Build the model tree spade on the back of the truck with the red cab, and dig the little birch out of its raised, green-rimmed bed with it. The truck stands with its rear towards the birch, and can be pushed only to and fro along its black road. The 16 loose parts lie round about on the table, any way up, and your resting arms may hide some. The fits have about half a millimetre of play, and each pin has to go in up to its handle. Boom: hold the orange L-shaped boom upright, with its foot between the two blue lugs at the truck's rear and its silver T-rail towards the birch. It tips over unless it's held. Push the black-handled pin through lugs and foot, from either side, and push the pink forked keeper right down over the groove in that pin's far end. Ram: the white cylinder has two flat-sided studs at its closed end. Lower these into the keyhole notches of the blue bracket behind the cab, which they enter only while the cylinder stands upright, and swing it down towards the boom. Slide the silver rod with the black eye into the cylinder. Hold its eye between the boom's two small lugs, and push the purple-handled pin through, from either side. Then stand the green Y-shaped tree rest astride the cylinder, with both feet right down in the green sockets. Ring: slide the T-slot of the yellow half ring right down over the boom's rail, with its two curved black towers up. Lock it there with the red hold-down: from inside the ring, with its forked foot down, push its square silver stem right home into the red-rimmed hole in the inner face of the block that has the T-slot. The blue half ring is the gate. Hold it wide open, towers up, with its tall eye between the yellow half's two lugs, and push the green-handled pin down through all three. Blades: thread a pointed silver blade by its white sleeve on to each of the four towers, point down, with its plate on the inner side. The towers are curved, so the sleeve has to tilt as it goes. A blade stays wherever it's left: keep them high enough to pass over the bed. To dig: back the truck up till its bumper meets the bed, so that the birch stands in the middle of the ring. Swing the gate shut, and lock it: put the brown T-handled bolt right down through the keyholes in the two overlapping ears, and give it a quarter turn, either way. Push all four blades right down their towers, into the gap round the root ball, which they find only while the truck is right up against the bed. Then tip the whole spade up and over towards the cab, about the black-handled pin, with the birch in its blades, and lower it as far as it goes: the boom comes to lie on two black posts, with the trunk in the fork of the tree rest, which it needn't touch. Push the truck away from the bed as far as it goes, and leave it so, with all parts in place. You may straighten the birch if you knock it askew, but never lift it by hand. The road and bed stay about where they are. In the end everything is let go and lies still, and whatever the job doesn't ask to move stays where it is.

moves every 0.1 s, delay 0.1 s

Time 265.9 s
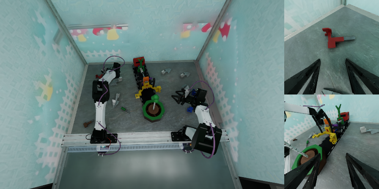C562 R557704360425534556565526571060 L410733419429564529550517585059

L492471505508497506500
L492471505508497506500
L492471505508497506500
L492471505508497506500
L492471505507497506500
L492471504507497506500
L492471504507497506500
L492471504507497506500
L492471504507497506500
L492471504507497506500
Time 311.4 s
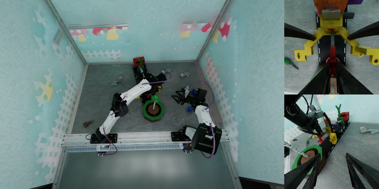C562 R557704360425534556565526571060 L512711369493594532597500523012

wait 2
L498500499
L498501499
L498500499
L498501499
L498501499
L498501499
L498501499
L498501499
L498501498
L499500498
hold
L500497500
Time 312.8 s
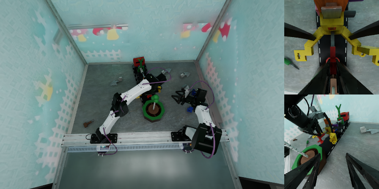C562 R557704360425534556565526571060 L512712369492595532597501522012

L500497500
L500497500
L500497500
L500497500
L500497500
L501497500
L501496500
L501496500
L501496500
L500496500
L500496501
L500496501
L501496500
L501496500
L501496500
L500495501
L500494502
L500494502
L500494501
L501494501
L501494501
L501494501
L500494501
L501494501
L500494501
L500494501
L500494501
L500494501
L500494501
L500494501
L501494501
L501494501
L501494501
L501494501
L500494501
L500495501
L500496501
L500496500
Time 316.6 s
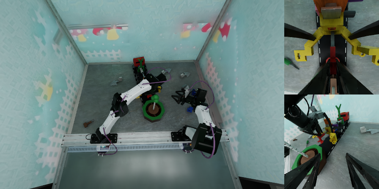C562 R557704360425534556565526571060 L512712369492594532598501522012

L500496501
L500496501
L500496500
L500496500
L499497500
L499496503
L498496506
L497496508
L496499510
L496502507
L498504506
L498506506
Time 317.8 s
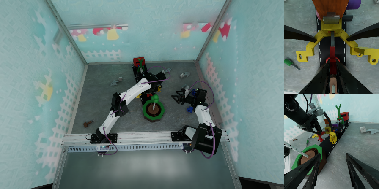C562 R557704360425534556565526571060 L511709370493594533598499521012

L499507506
L499508506
L499508506
L499508506
L499508506
L499508506
L499508506
L499508506
L499508506
L499508505
L499508505
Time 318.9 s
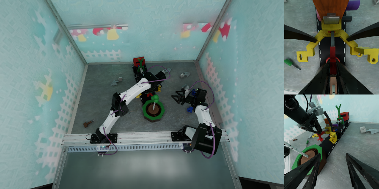C562 R557704360425534556565526571060 L511709371494594532598499521012

L499506505
L499506505
L499506505
L499506505
L499506505
L499506505
L499505505
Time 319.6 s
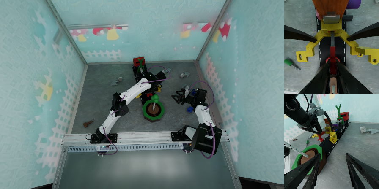C562 R557704360425534556565526571060 L511709371493595532598500521012

L499504504
L499502504
L501498501
L502498495
L502498494
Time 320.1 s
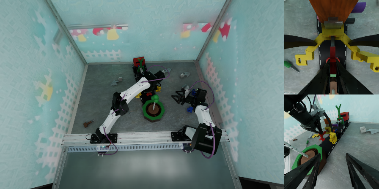C562 R557704360425534556565526571060 L510711373493595532597500523012

L503498494
L502500497502501501490
L501501499503501501490
L501502501505501502490
L500503502506501502490
L500502500504501501490
L500500497
